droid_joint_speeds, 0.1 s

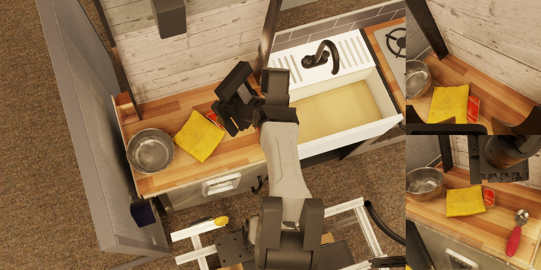R joints -20 77 46 -27 -39 -42, 304 -22 97, 60 45 -66, 56 -83 -5, 58. Camera -32 150 1088, 29 -9 -95, -30 -95 0

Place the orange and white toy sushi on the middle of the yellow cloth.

[0.05, 0.03, -0.06, 0.16, 0.04, 0.09, 0.21]
